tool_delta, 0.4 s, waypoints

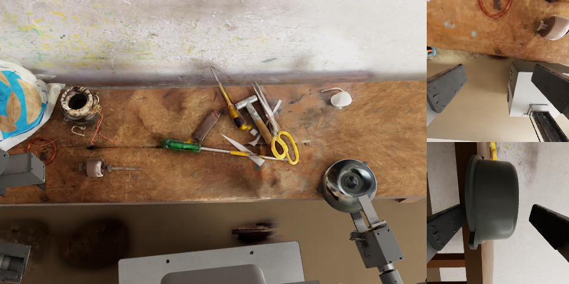R 379 1167 234, -31 0 95, 0 -100 0, 86. L -449 1037 249, -1 100 -3, 99 1 13, 86. Camera 1195, 0 94 33, 100 0 0

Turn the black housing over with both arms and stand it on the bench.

R499500505500500500494 L501502500500500500500
